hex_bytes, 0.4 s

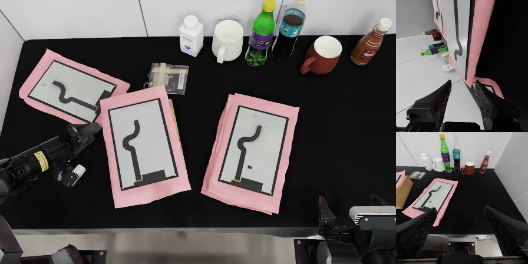R 297 662 123, -1 53 85, 100 -3 3, 100. L -272 748 309, 62 47 63, -50 85 -14, 50. Camera 857, -1 92 39, 100 1 0

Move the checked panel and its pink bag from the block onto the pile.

80080080080080080000090E8AAA128008008007E7
